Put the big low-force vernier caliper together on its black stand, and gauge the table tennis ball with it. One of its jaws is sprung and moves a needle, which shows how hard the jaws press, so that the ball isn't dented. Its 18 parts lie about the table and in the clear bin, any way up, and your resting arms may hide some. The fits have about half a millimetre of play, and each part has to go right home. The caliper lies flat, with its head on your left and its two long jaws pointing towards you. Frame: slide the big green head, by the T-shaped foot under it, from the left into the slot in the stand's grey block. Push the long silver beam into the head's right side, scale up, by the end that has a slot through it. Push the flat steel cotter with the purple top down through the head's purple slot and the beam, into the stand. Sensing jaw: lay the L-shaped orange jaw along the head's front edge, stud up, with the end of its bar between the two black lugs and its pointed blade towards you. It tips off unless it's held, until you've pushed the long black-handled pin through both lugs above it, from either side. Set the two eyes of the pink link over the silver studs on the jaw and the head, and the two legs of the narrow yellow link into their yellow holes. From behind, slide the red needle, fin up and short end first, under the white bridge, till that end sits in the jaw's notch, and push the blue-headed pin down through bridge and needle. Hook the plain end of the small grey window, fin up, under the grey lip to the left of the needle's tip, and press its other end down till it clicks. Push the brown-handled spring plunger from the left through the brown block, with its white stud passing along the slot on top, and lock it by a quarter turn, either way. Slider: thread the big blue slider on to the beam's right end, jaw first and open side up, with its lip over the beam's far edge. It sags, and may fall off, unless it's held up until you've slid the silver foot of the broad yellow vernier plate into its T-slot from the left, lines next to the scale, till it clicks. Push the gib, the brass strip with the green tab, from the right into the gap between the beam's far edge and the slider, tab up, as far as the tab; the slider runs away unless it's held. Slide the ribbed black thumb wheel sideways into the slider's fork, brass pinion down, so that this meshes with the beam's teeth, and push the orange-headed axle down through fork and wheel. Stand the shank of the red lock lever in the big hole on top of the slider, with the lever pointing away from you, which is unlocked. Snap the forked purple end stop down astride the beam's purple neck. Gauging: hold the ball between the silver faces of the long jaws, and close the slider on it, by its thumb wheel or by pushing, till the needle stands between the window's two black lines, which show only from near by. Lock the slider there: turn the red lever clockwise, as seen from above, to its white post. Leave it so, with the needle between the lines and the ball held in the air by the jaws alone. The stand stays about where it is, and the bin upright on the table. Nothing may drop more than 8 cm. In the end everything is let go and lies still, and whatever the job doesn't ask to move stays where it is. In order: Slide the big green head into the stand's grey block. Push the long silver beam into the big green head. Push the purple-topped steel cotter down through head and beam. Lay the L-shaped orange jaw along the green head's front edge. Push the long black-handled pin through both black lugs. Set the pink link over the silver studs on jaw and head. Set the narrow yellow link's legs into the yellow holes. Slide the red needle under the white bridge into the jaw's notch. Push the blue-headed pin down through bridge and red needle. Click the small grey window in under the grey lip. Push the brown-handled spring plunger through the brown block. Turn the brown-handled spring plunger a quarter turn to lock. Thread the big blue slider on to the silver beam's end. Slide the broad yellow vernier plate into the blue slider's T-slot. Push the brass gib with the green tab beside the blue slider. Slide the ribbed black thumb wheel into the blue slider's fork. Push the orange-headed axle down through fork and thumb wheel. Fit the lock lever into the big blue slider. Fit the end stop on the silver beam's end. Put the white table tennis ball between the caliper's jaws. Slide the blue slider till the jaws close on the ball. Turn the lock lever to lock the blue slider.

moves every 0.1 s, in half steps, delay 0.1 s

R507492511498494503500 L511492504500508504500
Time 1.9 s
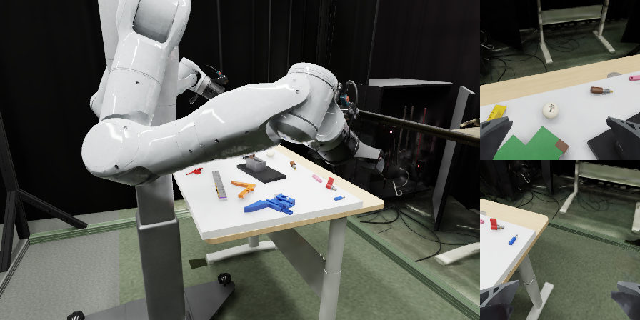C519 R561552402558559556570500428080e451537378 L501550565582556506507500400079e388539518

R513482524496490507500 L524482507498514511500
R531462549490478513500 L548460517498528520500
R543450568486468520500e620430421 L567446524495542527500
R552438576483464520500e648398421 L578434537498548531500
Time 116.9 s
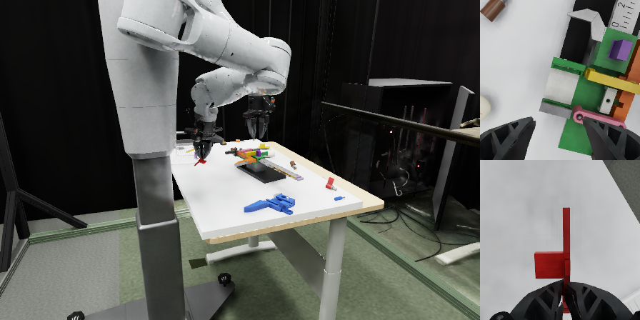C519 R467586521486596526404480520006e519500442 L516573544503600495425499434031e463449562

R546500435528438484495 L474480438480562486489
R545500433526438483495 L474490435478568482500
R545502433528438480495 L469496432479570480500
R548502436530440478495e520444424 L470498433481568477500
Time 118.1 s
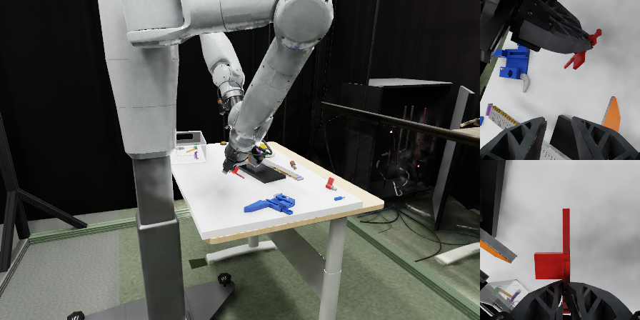C519 R490585488475574563459551424006e529474406 L504570504522581445438555556020e457449566

R524510472512482484495e502478524 L473536449492538467500
R514508480508490491495e503474542 L477544456493530473500
R507504488501492494495 L485538470495520481500
R503504490 L491528480497512489500
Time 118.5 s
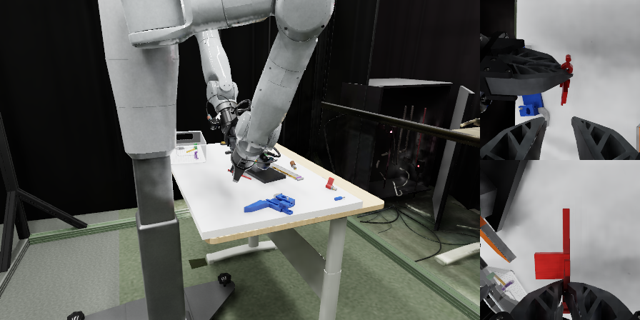C519 R494586484475570566474561425006e529471409 L499577493525572435471570566020e461459567

L496514491499506495500
Re500490523 L499504495
Re500492523
hold
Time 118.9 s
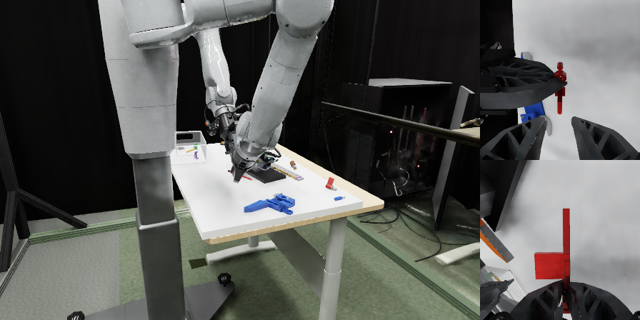C519 R494586483475571566475561425006e529469411 L499579492525571434474571566020e463462567

hold
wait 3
L501510491
L503520483
L503528476
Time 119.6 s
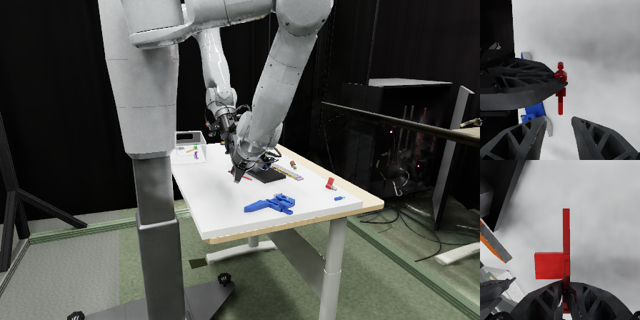C519 R495586483475571566475561425006e529469412 L499581490525570434475571566020e465464566

L507532474
L504524477
L504516486
L501508494502498501493
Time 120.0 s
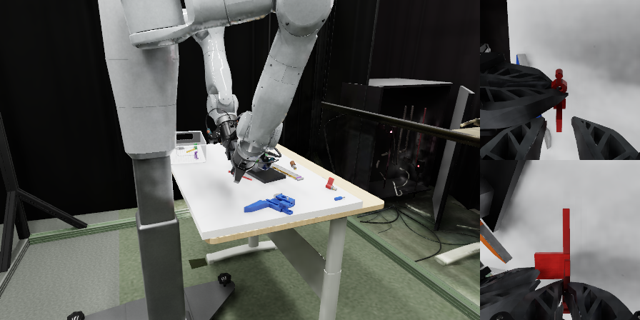C519 R495586483475571566475561425006e529469412 L500585486525570434475571566020e468469564

L501504498502498501493
hold
hold
hold
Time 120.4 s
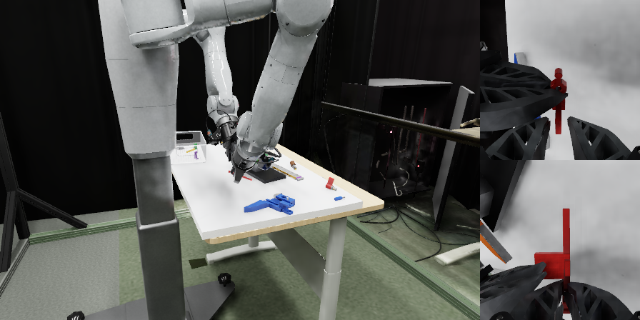C519 R495586483475571566475561425006e529469412 L501586486525571434474570566014e469469564

hold
L497500501500500500486
L497500501500500500486
hold
hold
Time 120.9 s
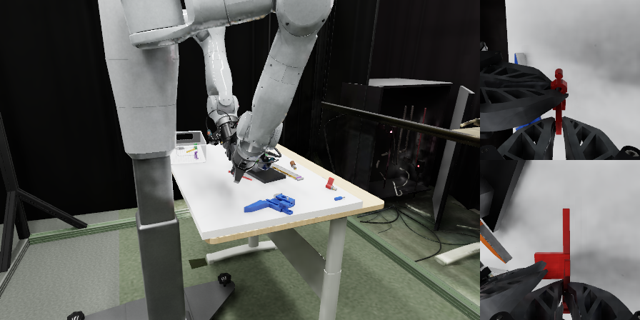C519 R494586483475571566475561425006e529469412 L501586486525571434474571566004e469469564

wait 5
R500500500500500500514
hold
R500500500500500500511e501492526
Re501492526
hold
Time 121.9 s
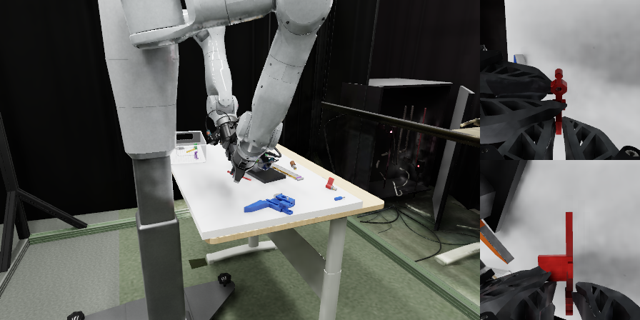C519 R495586483475571566474561425018e529468414 L500586486525571434474570566004e469469564

hold
hold
R503490490
R508478479
R512454479499502502522e489438510
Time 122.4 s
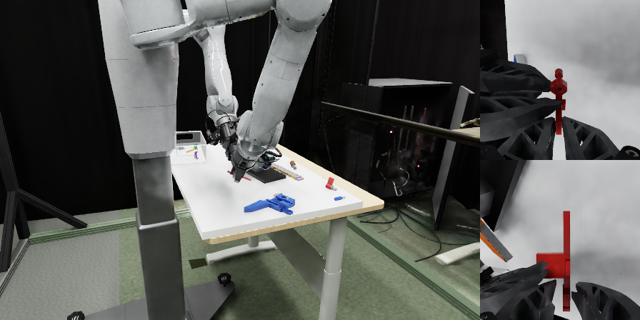C519 R495585482474571566475561425018e528465415 L500586486525571434474570566004e469469564

R516434484498504503522e482418515
R521408501495506504512
R523388516493512508500
R524392531495514509500
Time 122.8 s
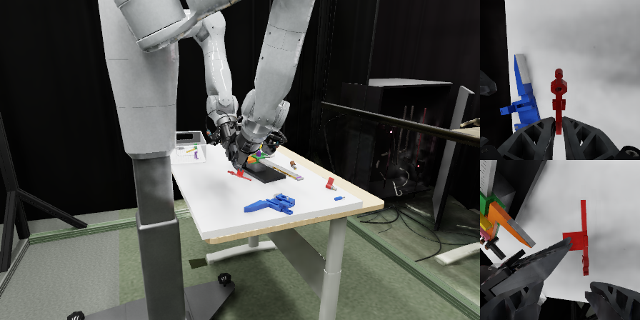C519 R498570480474572565468557424039e524450414 L500586486525571434474570566004e469469564

R526404539495514509500
R528426547492518514500
R533442555491522515500
R540466569488528521500
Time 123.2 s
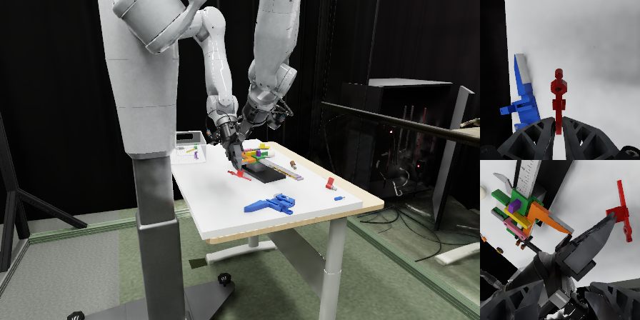C519 R504552489476574563448545427039e516435414 L500586486525571434474570566004e469469564

R547480582485534526500
R553492597480544533500 L500484500
R558498609476550537500 L502468501
R559500615478552536500 L504442512507498500497
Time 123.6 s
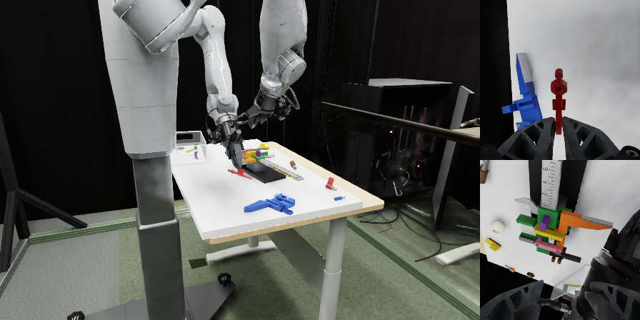C519 R515550505479577560421523442039e516436422 L501584486525571434474570566004e468467564

R558500617479552534500 L507424527514496499497
R552508604482548534500 L515426542521496496497
R546514598485544528500 L521440555525494497497
R537536578487538522500 L528462578536490494497
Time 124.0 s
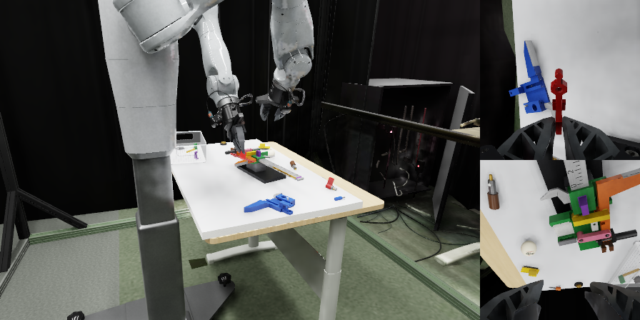C519 R528550526481581555403494476039e519445435 L503571493528578444472562573004e462453564

R530552567490530520500 L535480598546486493497
R521564547491522515500 L536492610552484491497
R513566536493516512500 L541496618556484489497
R504550524497512510500 L536502615555484491497e532468451
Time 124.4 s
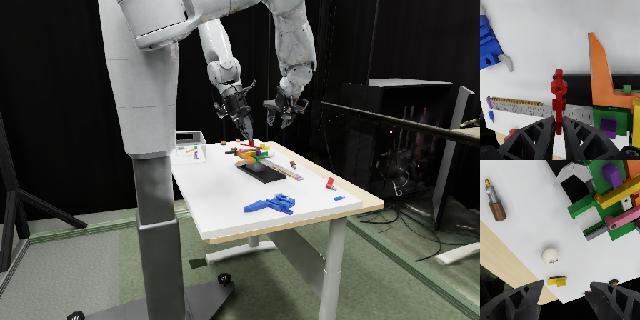C519 R535560538483584552402481498039e520458445 L511567515537590478465536587004e459441560

R501536514499508506500 L535506609550486490497e543482449
R500518507 L529526592543488491497
R495506504 L521546573535490493497
R495502501 L505564545523494497497
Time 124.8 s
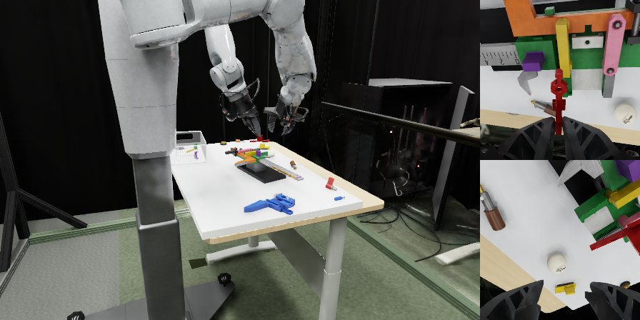C519 R536566541483584552403478503039e520464449 L519570536545588513457508590004e468440551

R495502501 L500570528514496499497
R496502500 L491556511506498501497
R496502500 L490538501
R495502501 L496518500
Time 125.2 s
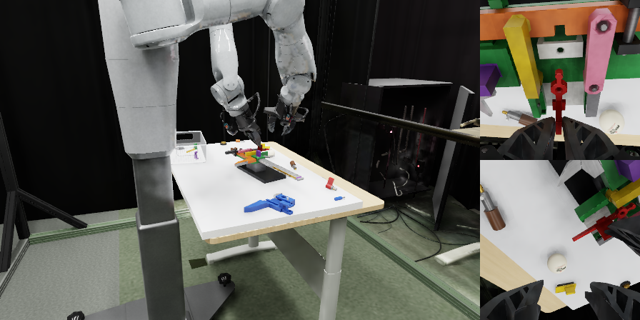C519 R536566541483584552403478503039e520465449 L519582541546586523454501589004e476450549

R495502501 L497506498
R496502500
R496500500
R496500500
R497500501
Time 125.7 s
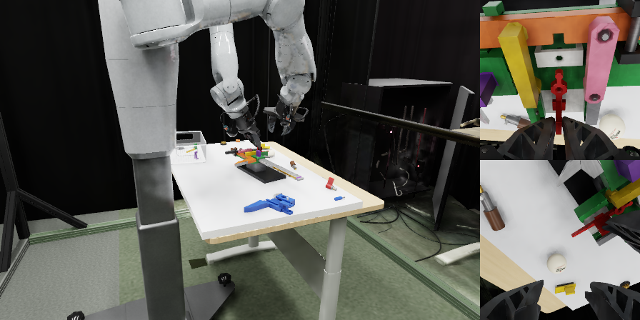C519 R536566541483584552403478503039e520465449 L519582541546586523454501589004e477451549

R497500501
hold
R497500501
hold
R497500501
R496502500
R496502500
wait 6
L497504501500498500497
L493506500500494500497
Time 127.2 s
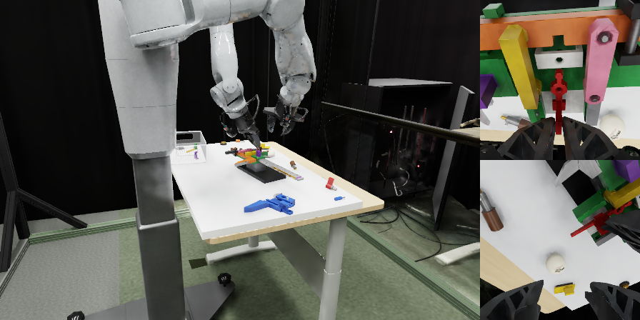C519 R535566541482584552403477503039e520465449 L519583541546586523455501589004e477451549

L493504500500494500497
L496502495
L496500495
L493500496
